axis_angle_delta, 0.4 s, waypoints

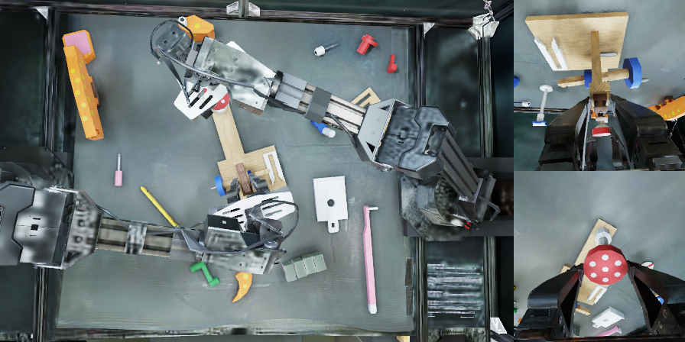R 196 48 131, 2 0 -100, 75 -67 1, 51. L 28 -8 114, 49 13 -86, -30 95 -2, 22. Camera 10 10 846, 5 -6 -100, 1 -100 6

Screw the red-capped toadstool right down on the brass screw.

right position: 0.5 0.0 -0.3; rotation: 0.02 0.01 -1.00 37.6; gripper: 4.8
left position: 0.2 0.1 -0.6; rotation: 0.84 0.40 0.37 1.3; gripper: 0.0
